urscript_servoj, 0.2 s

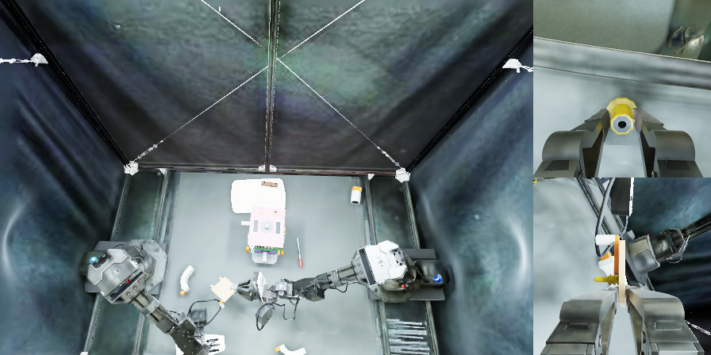R joints 13 25 26 21 -39 -77, -78 104 116, 1 97 -25, 45 22 86, 6. L joints -43 17 22 0 50 -143, -263 196 21, 0 0 -100, -16 99 0, 22. Camera -212 12 1254, 44 -1 -90, 2 -100 2
servoj([0.2211, 0.4408, 0.4540, 0.3745, -0.6850, -1.3393]) # right
rq_move(233) # right
servoj([-0.7434, 0.2909, 0.3896, 0.0038, 0.8694, -2.4878]) # left
rq_move(170) # left

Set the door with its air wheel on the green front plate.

servoj([0.2753, 0.3848, 0.5129, 0.5897, -0.7882, -1.2831]) # right
rq_move(255) # right
servoj([-0.7469, 0.2414, 0.3693, 0.0434, 0.9397, -2.5059]) # left
rq_move(255) # left
